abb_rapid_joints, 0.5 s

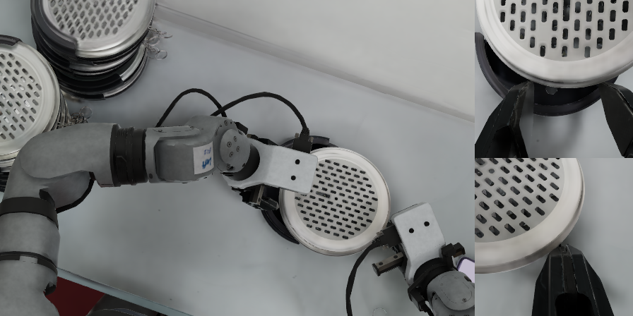R joints -27 -62 28 -1 40 31 33, 301 -178 53, 42 50 -75, 77 -64 0, 0. L joints -71 37 -64 1 -42 57 -30, 287 -17 56, 7 -51 -85, -98 -19 3, 51. Camera 147 -23 991, 16 8 -98, 43 -90 0
T_ROB_R: MoveAbsJ [-26.7,-62.3,28.4,-1.1,40.2,31.1,33.0], vmax, fine, tool0;
T_ROB_R: g_MoveTo 0.0;
T_ROB_L: MoveAbsJ [-71.1,36.9,-64.2,0.8,-41.8,57.2,-29.7], vmax, fine, tool0;
T_ROB_L: g_MoveTo 51.4;

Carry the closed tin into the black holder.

T_ROB_R: MoveAbsJ [-26.8,-56.7,29.2,15.0,35.6,18.3,38.7], vmax, fine, tool0;
T_ROB_L: MoveAbsJ [-73.3,24.1,-69.4,21.7,-34.0,43.6,-35.8], vmax, fine, tool0;
T_ROB_L: g_MoveTo 50.3;
